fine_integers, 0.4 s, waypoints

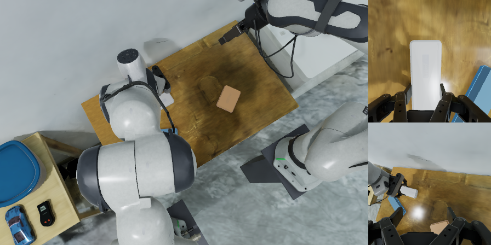R 471 -240 290, 25 49 -83, 26 -86 -43, 87. L 475 90 21, -21 0 -98, -98 -1 21, 56. Camera 125 140 1103, 20 -12 -97, -51 -86 0
47051,-23978,29043,-26011,-2617,-4322,8728,47496,9002,2111,21151,-21005,-2213,5620

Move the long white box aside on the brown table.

48602,-18887,26099,-23575,-3897,-4947,8727,47651,8917,2138,21142,-21014,-2204,8774
